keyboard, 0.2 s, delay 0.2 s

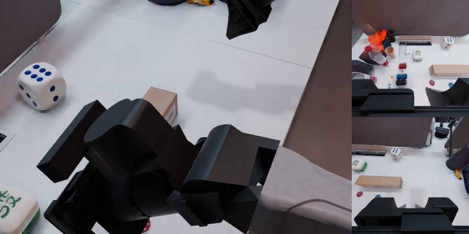R 118 560 771, -67 70 26, 37 0 93, 24. L -95 526 304, -68 67 29, 39 0 92, 74. Camera 779, 0 73 69, 100 0 0

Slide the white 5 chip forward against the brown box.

R> a18 f26 s34 l1
